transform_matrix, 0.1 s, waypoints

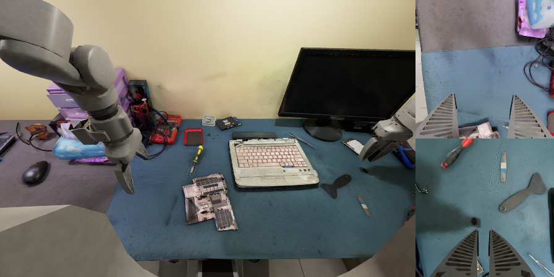R 265 -570 68, 2 0 -100, 11 99 0, 22. L 171 245 116, 0 0 -100, 100 -9 0, 114. Base. Head 0 44. Camera -119 24 571, 70 0 -72, 0 -100 -1
right matrix: -0.993 0.112 0.024 0.265 0.112 0.994 0.000 -0.570 -0.024 0.002 -1.000 0.068; gripper: 0.022
left matrix: 0.086 0.996 -0.003 0.171 0.996 -0.086 -0.004 0.245 -0.005 -0.003 -1.000 0.116; gripper: 0.114
base: 0.000 0.000 0.000
head: 0.000 0.776

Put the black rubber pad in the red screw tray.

right matrix: -0.993 0.115 0.005 0.253 0.115 0.993 0.004 -0.581 -0.005 0.004 -1.000 0.061; gripper: 0.023
left matrix: 0.078 0.997 -0.013 0.171 0.997 -0.078 -0.002 0.244 -0.003 -0.012 -1.000 0.116; gripper: 0.115
head: 0.000 0.767
